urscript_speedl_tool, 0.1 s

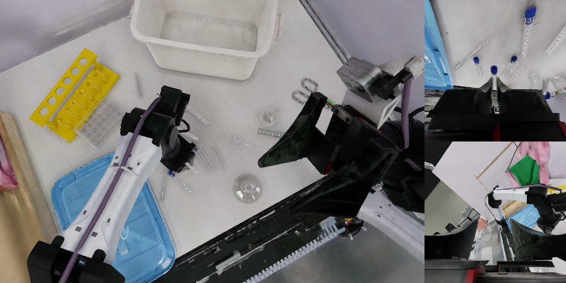R 86 349 28, -95 -26 -17, -29 62 73, 81. L -73 686 92, 4 100 -1, 65 -2 76, 10. Camera 741, -1 98 21, 100 1 0

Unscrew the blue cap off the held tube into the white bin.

speedl(in_tool([0.000, 0.000, 0.000, 0.00, 0.00, 0.00]), a=5) # right
rq_move(0) # right
speedl(in_tool([0.018, -0.005, -0.032, -0.34, 0.49, 0.42]), a=5) # left
rq_move(255) # left
